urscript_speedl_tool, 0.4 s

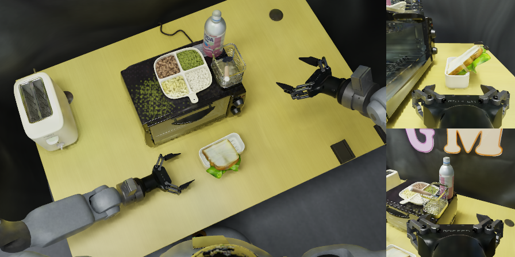R 266 909 471, -64 50 58, 67 0 74, 101. L -18 1193 257, 84 30 45, 47 0 -88, 101. Camera 1249, 0 95 31, 100 0 0

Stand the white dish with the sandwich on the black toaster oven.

speedl(in_tool([0.000, 0.000, 0.000, 0.00, 0.00, 0.00]), a=5) # right
rq_move(0) # right
speedl(in_tool([-0.016, -0.007, 0.003, -0.01, 0.02, 0.00]), a=5) # left
rq_move(1) # left
